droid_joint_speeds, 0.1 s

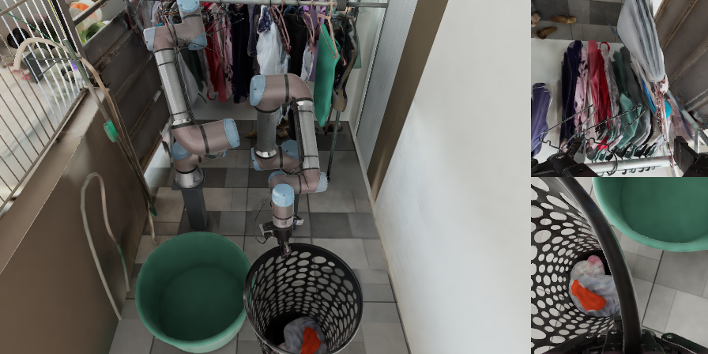R joints 98 -98 -117 -44 91 -97, -543 -216 518, -19 -4 -98, 95 26 -20, 10. L joints -68 -45 -80 -87 83 13, 255 197 1125, 82 19 -54, -15 98 11, 88. Camera -1287 -153 1696, 71 1 -71, 1 -100 0

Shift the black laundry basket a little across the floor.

[0.00, 0.00, 0.00, 0.00, 0.00, 0.00, 1.00, 0.00, 0.00, 0.00, 0.00, 0.00, 0.00, 0.00]
